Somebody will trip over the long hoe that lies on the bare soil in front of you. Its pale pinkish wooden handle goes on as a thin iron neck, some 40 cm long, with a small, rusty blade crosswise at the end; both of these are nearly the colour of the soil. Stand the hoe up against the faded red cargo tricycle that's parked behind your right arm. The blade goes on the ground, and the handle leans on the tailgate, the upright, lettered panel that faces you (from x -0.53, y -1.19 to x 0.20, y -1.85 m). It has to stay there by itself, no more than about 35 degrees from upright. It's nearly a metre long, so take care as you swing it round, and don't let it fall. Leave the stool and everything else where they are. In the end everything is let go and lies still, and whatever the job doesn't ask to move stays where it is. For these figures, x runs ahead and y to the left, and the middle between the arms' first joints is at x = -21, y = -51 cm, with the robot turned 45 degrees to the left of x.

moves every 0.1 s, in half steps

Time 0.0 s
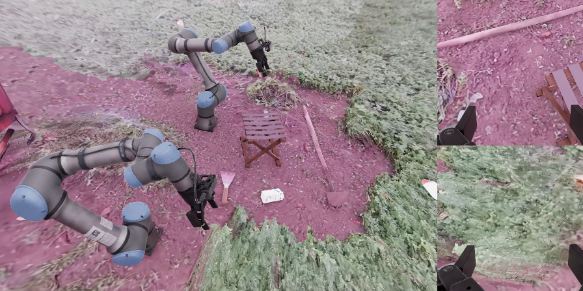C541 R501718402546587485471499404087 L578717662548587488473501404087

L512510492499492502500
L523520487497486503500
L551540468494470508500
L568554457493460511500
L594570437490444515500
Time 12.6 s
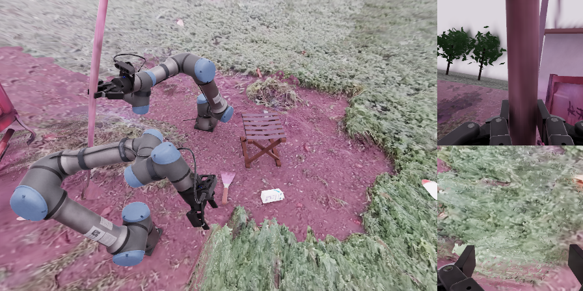C541 R501718402546587485471499404087 L385643486453474416416484552027

L333518514497514461490
L336534516499514461490
L336542516499512461490
L343558518501512462490
L347566518501512462490
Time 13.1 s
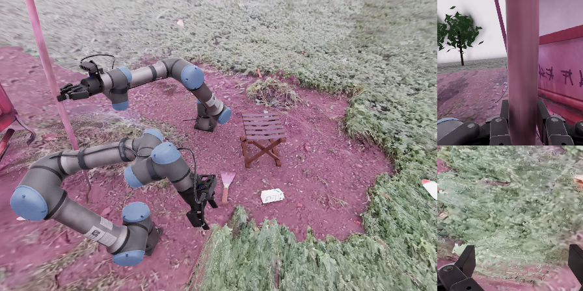C541 R501718402546587485471499404087 L352650489440488421420508560027

L353580519504512463490
L357586518504510465490
L364598520507508467490
L368604520507508467490
L381608521505506469490
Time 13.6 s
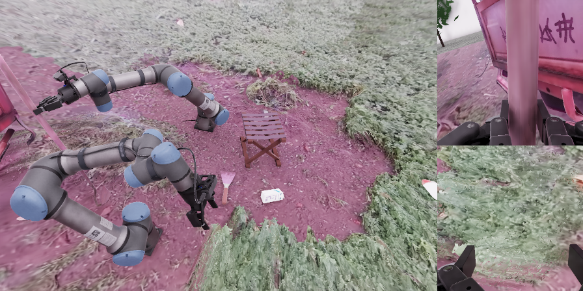C541 R501718402546587485471499404087 L320670494433509426430526567027

L391606520505506474490
L413594517504502478490
L427580515505502482490
L453556510502500487490
L466542506502502491490
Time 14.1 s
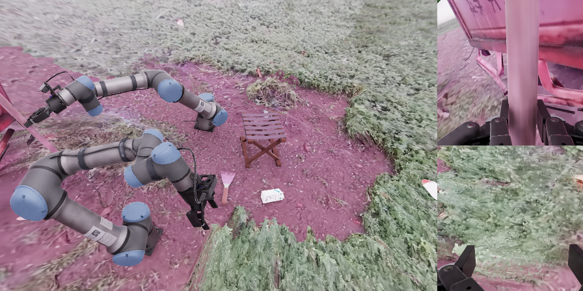C541 R501718402546587485471499404087 L300691498434524429438535570027

L484520503
L492510500
hold
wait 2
L491508497
L483514492
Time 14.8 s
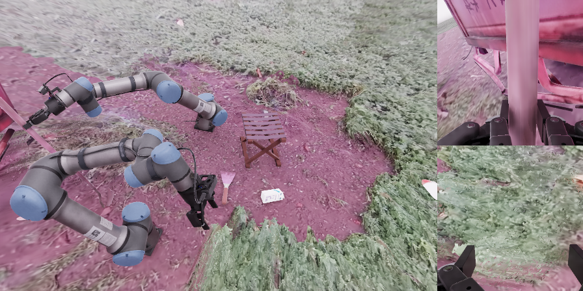C541 R501718402546587485471499404087 L298693498434525429438536570027

L473520487
L471524486502498499490
L474520489
L481516491
L486510494
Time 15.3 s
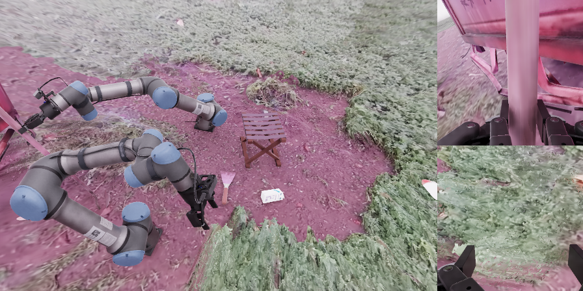C541 R501718402546587485471499404087 L292697496434525429438535570027

L488510493
L493508496
L498504499
hold
hold
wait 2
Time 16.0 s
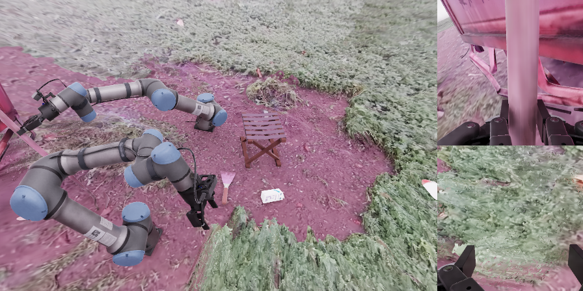C541 R501718402546587485471499404087 L291699495434525429438535570027

L502500499499500498540
L502500499499500498540
L502500499499500498540
L500500500500500500540
L500502500500500500539
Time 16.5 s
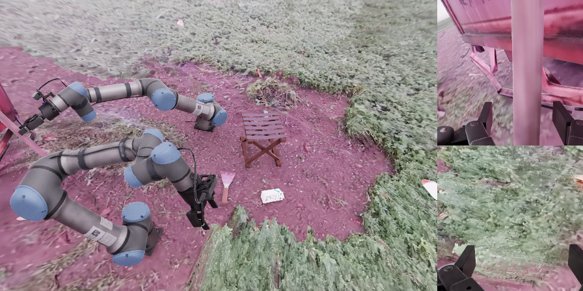C541 R501718402546587485471499404087 L291698495434525429438536570066

L500502500500500500527
L509498510500500500515
L518492520
L538484543
L551478558
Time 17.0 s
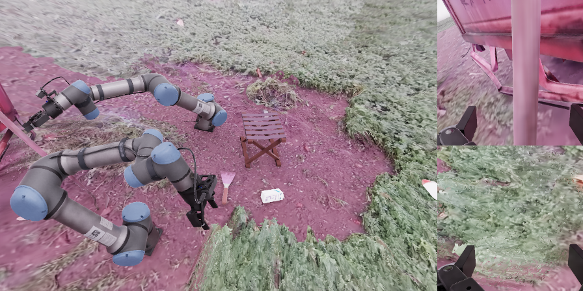C541 R501718402546587485471499404087 L296697500435526429438536570087

L566474574
L572470579
L570472579
L565472572
L548480555
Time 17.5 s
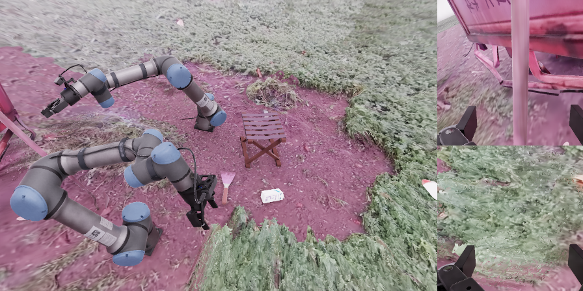C541 R501718402546587485471499404087 L311691516435525429438536570087

L535484540
L516494518
L507498508
hold
hold
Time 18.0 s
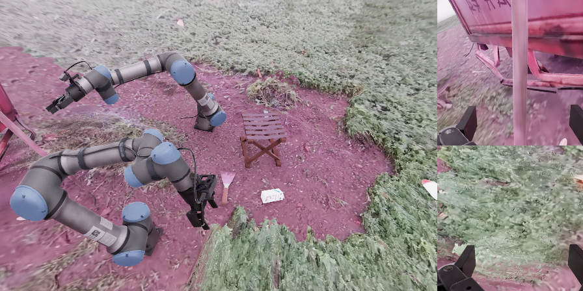C541 R501718402546587485471499404087 L314689520434525429438536570087

hold
hold
hold
hold
hold
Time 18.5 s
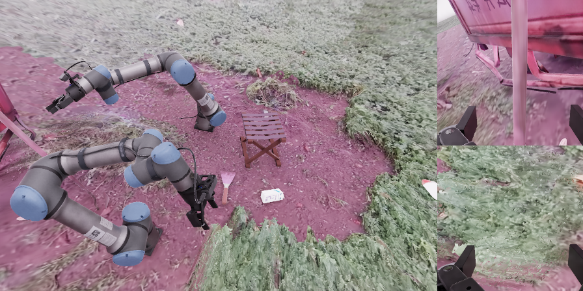C541 R501718402546587485471499404087 L314690520434525429438536570087

hold
hold
hold
hold
hold
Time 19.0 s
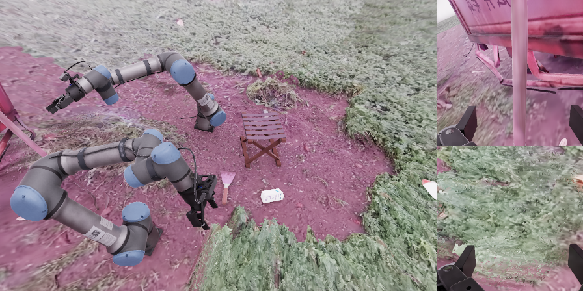C541 R501718402546587485471499404087 L314690520434525429438536570087

done
